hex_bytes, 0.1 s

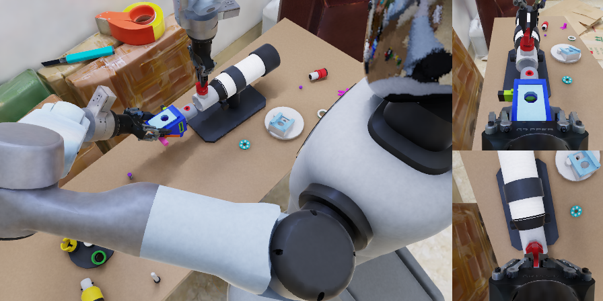R -67 759 669, -5 100 0, 48 3 -88, 10. L -174 815 571, 56 68 48, 65 0 -76, 60. Camera 1415, 0 86 51, 100 0 0

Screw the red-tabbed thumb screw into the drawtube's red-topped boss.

8018057FC8027E8732FFF800800800800800800D1F
